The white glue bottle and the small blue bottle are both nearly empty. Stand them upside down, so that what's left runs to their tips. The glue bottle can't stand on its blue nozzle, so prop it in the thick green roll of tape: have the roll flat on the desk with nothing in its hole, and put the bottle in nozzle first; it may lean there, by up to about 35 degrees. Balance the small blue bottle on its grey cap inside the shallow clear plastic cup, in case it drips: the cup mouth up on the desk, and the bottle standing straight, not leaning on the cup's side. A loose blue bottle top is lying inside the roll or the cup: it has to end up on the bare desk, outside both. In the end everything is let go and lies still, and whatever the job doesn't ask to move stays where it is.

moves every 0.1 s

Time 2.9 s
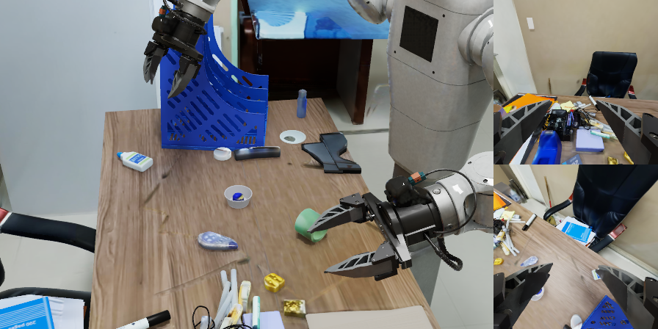C533 R455647551459582460431501572079e526593640 L529644421405524479478499598079e633673485

R503504498501498500471 L501503506500502499500
R506508495502496500471 L501507511500504499500
R511515491503493499483 L503512521500507498500
R515520488504491499500 L504517529500509497500
R517522488505490499500 L505518533500510496500
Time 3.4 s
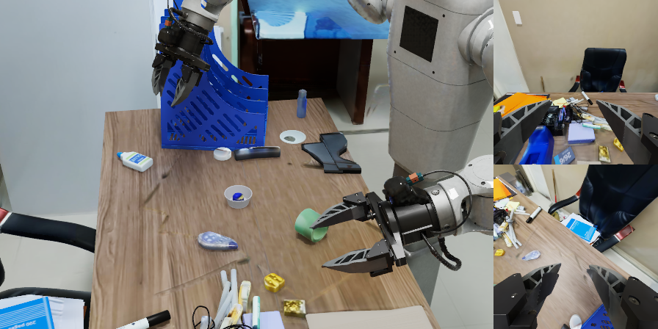C533 R459653547463583459424498565050e525591639 L530649430404527489488499599079e638672487

R518522489505490499500 L505519533500510496500
R518521490505490499500 L505518532500510497500
R519521490505490498500e493484490 L505519532500511497500
R518520491505489498500e493481488 L505519532500511496500
R517517493505489499500 L505519532500510496500
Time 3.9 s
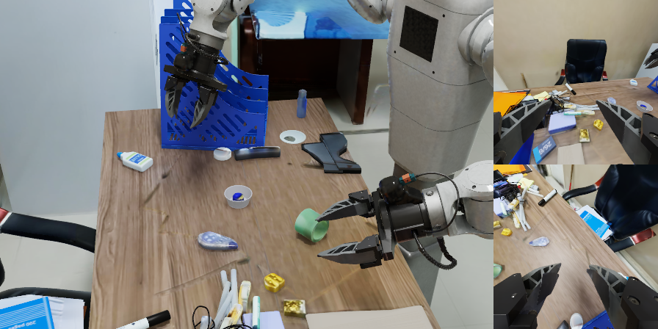C533 R468663542472587460413494549050e522586634 L532658446406533506506499600079e647669490

R517517493505489499500 L506518533500510497500
R519519492505489499500 L506518533500510497500
R519519493505489498500 L506519532499510496500
R520519493505489498500e491484483 L506518532499510496500
R518518494505489498500e491483481 L507518533500510496500
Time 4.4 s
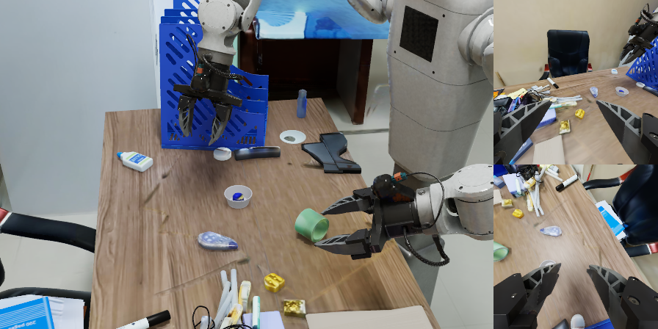C533 R477671538481591462405493531050e518581628 L534667462410538522523499597079e654666492

R519518496506488499500 L507518533500510497500
R518517495506488499500 L508517533500511497500
R520518495506488498500 L508517533500511496500
R518517495505487498500 L508518532499510496500
R518517494505486498500 L508517533499511496500
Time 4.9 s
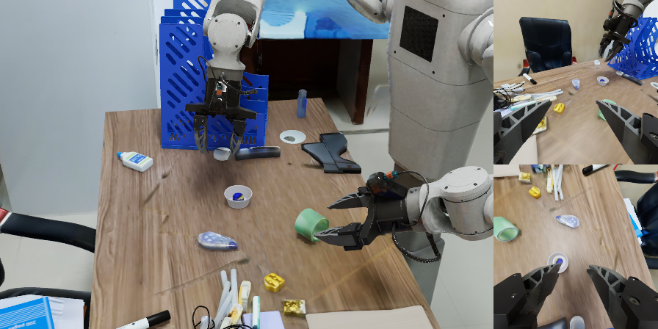C533 R485678536490594467401493511050e514577620 L537675476417543535538498592079e659664492

R518517495506486499500 L509517534499512496500
R518516495506485499500 L509517533498512496500
R517515495506484498500 L509517531498511496500
R514512496506486498500 L507514526498510497500
R510509497505489499500 L505510519499508497500
